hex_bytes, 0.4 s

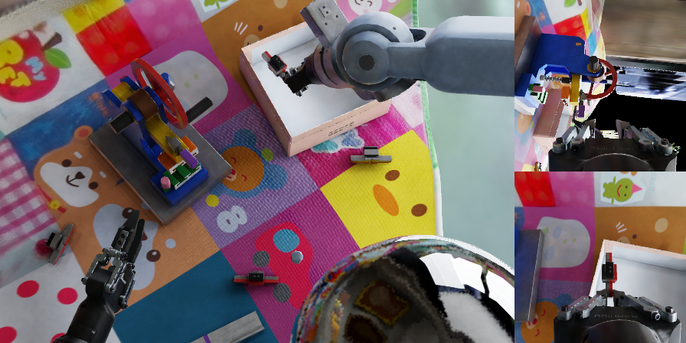R 51 998 583, -32 87 37, 78 2 62, 10. L -161 898 303, 32 4 95, -6 -100 6, 31. Camera 1113, 0 92 39, 100 0 0

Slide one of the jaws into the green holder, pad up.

7525C76E47FD8087C8FFF8077FA7F880A80B7EDB27
